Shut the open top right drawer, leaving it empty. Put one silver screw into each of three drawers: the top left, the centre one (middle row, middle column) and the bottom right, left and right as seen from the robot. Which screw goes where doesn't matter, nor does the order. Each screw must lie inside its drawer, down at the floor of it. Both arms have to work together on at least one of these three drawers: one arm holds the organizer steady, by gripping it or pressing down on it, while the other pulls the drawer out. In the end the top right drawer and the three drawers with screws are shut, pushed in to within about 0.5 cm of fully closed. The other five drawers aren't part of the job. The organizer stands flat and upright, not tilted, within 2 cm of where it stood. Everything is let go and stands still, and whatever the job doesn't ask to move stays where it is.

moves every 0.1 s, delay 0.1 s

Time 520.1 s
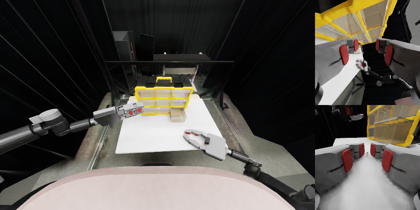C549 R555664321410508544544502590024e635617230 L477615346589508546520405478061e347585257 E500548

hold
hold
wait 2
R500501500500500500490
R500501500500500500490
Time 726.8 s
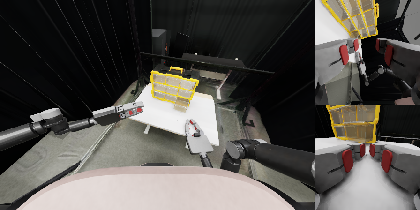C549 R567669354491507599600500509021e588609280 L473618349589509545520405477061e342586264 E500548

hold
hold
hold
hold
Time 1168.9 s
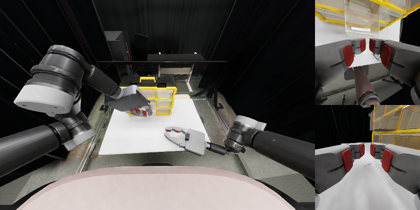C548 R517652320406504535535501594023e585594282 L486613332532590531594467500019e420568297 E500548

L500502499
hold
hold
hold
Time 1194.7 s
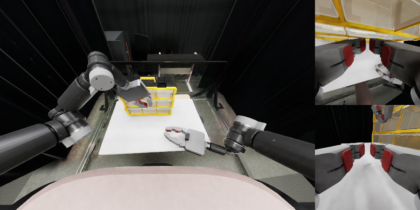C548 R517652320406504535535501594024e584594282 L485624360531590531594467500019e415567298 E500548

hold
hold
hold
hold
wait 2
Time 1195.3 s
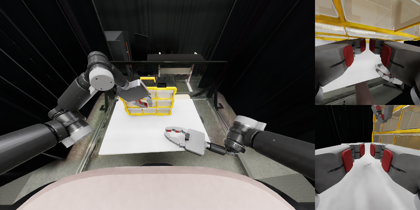C548 R517652320406504535535501594024e584594282 L485624360531590531594467500019e415567298 E500548

hold
hold
hold
hold
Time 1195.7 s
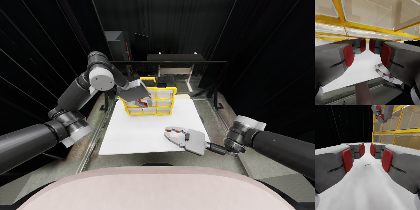C548 R517652320406504535535501594024e584594282 L485624360531590531594467500019e415567298 E500548

hold
hold
hold
hold
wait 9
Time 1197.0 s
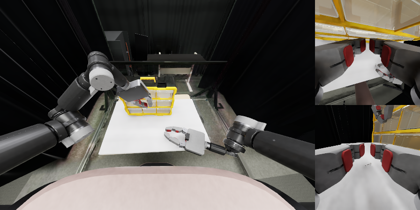C548 R517652320406504535535501594024e584594282 L485624360531590531594467500019e415567298 E500548

hold
hold
hold
hold
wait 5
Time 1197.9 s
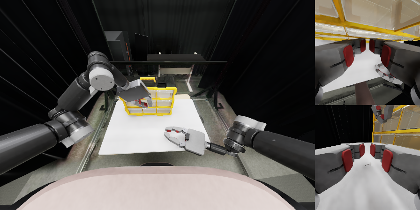C548 R517652320406504535535501594023e584594282 L485624360531590531594467500019e415567298 E500548

hold
hold
hold
hold
hold
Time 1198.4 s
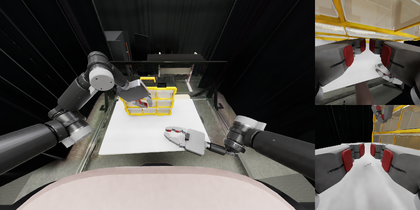C548 R517652320406504535535501594024e584594282 L485624360531590531594467500019e415567298 E500548

hold
hold
hold
hold
hold
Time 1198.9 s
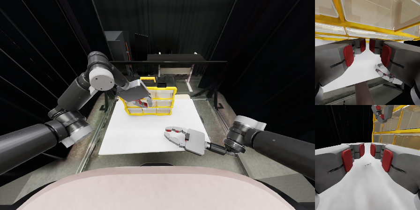C548 R517652320406504535535501594024e584594282 L485624360531590531594467500019e415567298 E500548

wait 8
R501501499500502500500 L500500497
R503501499500503500500 L500500494
R506501499500505500500 L500501493501500497500
R508501499500507500500 L500501493502500495500
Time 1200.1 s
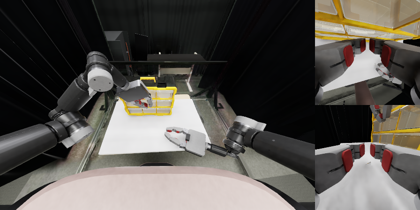C548 R518652320408504538538501592023e584594282 L486623358533589531594466500019e414569298 E500548

R511502498499509500500 L499502493502500493500
R513502498499510500500 L500502493502500491500
R510501498500508500500 L499503495501500493500
R511502498500508500500 L499504495502500492500
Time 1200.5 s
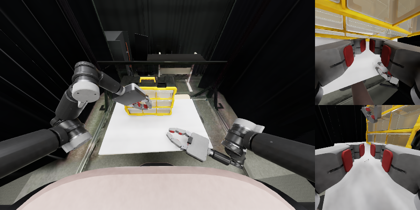C548 R523652319413504549549501587024e583596280 L485624355542584534590456499019e408579296 E500548

R513502498500510500500 L500503494503500490500
R513502498499511500500 L499504494502500491500
R512502497499511500500 L499504495502500491500
R513502497500511500500 L499505495502500491500
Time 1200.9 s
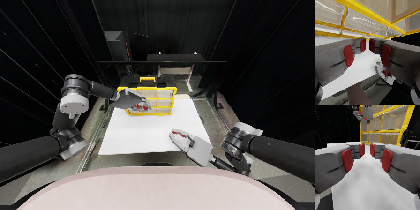C548 R528653319421504561562501579023e582599278 L486624353553577537583444497019e401590290 E500548

R514502497500511500500 L499505495502500491500
R509502498499506500500 L499503497501500494500
R508502498499506500500 L499504497501500494500
R512501499500510499500 L500504497502500492500
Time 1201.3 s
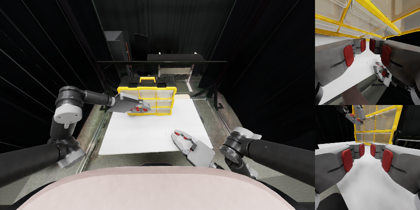C548 R532653317430504571571502570024e581602274 L486625352561569539576435495019e396600283 E500548

R514502497500511499500 L499506495502500491500
R509501498500507500500 L499504497501500494500
R509501498499508500500 L499505498501500495500
R512501498500510500500 L500504498502500493500
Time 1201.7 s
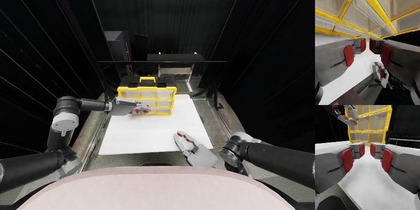C548 R537653317440505580580501560023e580604272 L486626351569560541568428492019e392607274 E500548

R514503497500511500500 L499506497502500492500
R510502498499508500500 L499504497501500494500
R509501498499507500500 L499504498501500495500
R510501498500508500500 L500503499501500494500
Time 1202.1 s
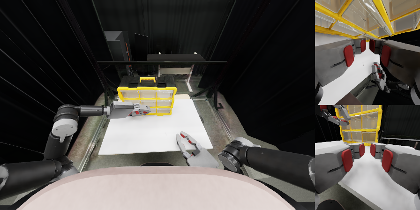C548 R542654316451506587587501549024e580607268 L486627350574552542561421490019e390613266 E500548

R510502498500508500500 L499505498501499494500
R509501498500508500500 L499504499501500495500
R507501499500506500500 L500503499500500496500
R506501499500505500500 L499503500501500496500
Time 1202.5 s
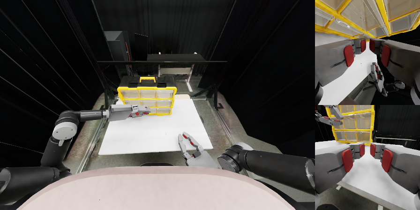C548 R546654315461506592592501539023e579608265 L486628350578545543554417488019e388616259 E500548

R506501499500505500500 L500504499502500495500
R506501498500505500500 L499504499501500495500
R506501498500505500500 L500504498500500496500
R504501499500504500500 L500503499500500497500
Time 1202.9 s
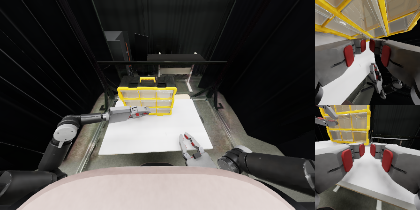C548 R549654315468506595595501532024e578610263 L487629349581539544548414486019e387618253 E500548

R504500500500503500500 L500504499501500494500
R504500500499503500500 L500505500502500492500
R503501499 L499506500501500495500
L499504500501500495507
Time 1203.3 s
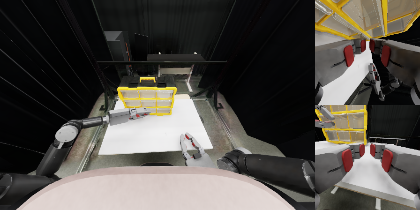C548 R550654315473506596596501527023e577610262 L487630349584531544541410484019e386619248 E500548

L500504499502500493507
L499505500501499495500
L499504500500499496506
L500503500501500495507
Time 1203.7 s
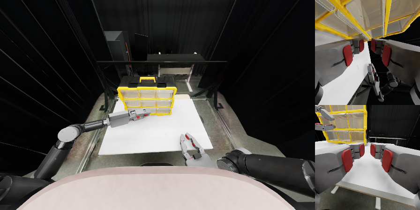C548 R550654315473506596596501527024e577610262 L487631349586523545534408482028e385620245 E500548

L500504500501500495500
L500502500500500497500
L500502500500500497507
L500502501501500496507
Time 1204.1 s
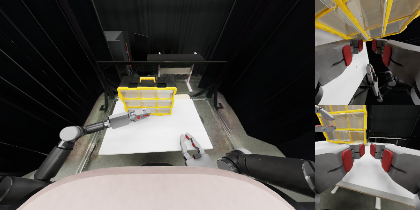C548 R550654315473506596596501527023e577610262 L487632349588517545528406481035e385620243 E500548

L499503501501500495500
L499502500501500497500
L500502501500500497506
L501502501501500496507
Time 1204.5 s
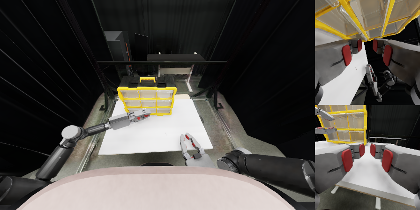C548 R550654315473506596596501527024e577610262 L487633349588512545523405479042e385620243 E500548

L500503501501500496500
L500503501500500496512
L500502501501500495512
L499501501501500497500
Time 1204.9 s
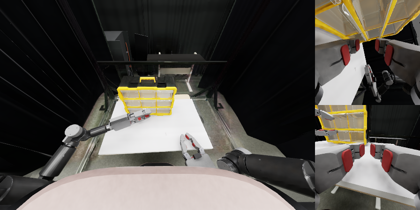C548 R550654315473506596596501527023e577610262 L487634349589506545518404478058e387620244 E500548

L499500502500500498500
hold
hold
hold
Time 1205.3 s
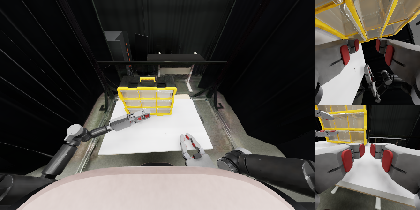C548 R550654315473506596596501527024e577610262 L487634350589503545515404477060e388620244 E500548

hold
hold
R500493500e500494499 L500493500e500494498
R500486500e500487499 L500486500e500487498
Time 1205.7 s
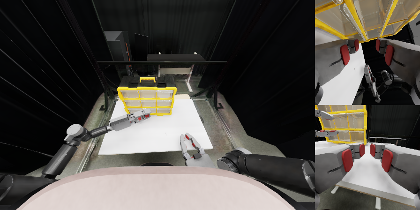C548 R550654314473506596596501527023e577609262 L487634350589503545515404477060e388619244 E500548

R500482500e500482499 L500482500e500482498
R500482500e500482499 L500482500e500482498
R500482500e500482499 L500482500e500482498
R500482500e500482499 L500482500e500482498
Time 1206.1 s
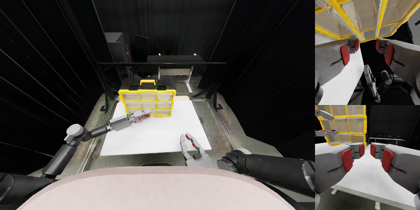C549 R550653315473506596596501527024e577609263 L487633350589503545515404477060e388620244 E500548

R500482500e500482499 L500482500e500482498
R500481500e500482499 L500482500e500482498
R500481500e500482499 L500482500e499481498
R500482500e500482499 L500482500e499481498
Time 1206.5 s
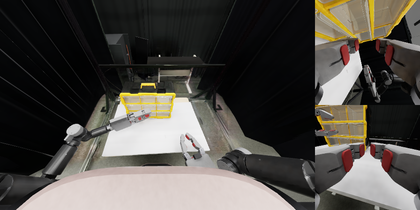C549 R551656311473506596596501527023e578612259 L488636346589503545515404477060e389623241 E500548

R499482500e500482499 L500482499e500482498
R500482500e500482499 L500482499e500482498
R500482500e500482499 L500482500e500482499
R500482500e500482499 L500482500e500482499
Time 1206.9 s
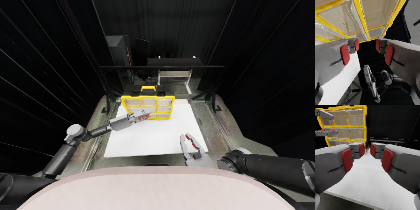C549 R548657315473506596596501527024e575613263 L485637350589503545515404477060e387623245 E500548

R500482500e500482499 L500481500e499482499
R500482500e501482499 L500482500e499482499
R500482500e501482499 L500482500e500482499
R500482500e500482499 L500482500e500482499
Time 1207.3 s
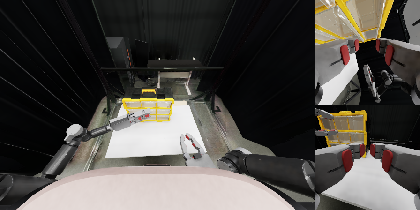C550 R546656314473506596596501527023e573612262 L483636350589503545515404477060e384622245 E500548

R500482500e500482499 L500482500e500482498
R500482500e500482499 L500482500e500482498
R500481500e500482499 L500482500e500482498
R500481500e500482499 L500482500e499482498
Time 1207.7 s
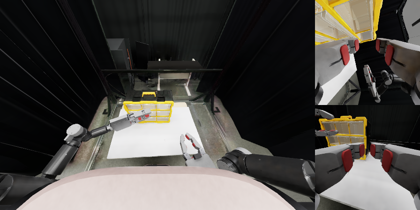C548 R549653316473506596596501527024e576609263 L486633351589503545515404477060e387620246 E500548

R500482500e500482499 L500482500e499482498
R500482500e500482498 L500482500e500481498
R500482500e501482499 L500482500e500481498
R500489500e501489499 L500488500e500489498
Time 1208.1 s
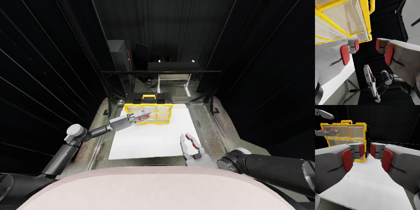C548 R548650314473506596596501527023e574607262 L485630349589503545515404477060e386617244 E500548

R500496500e500496499 L500496500e500496498
Re500500499 Le499499498
Re500500499 Le499499498
Re500500499 Le500500498
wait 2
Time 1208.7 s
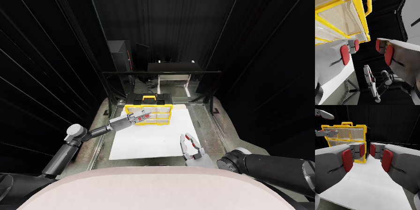C549 R547655315472506596596501528024e575611263 L484635350589503546515404477060e386622244 E500548

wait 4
B499506500
B499511500
B499516500
B499519500
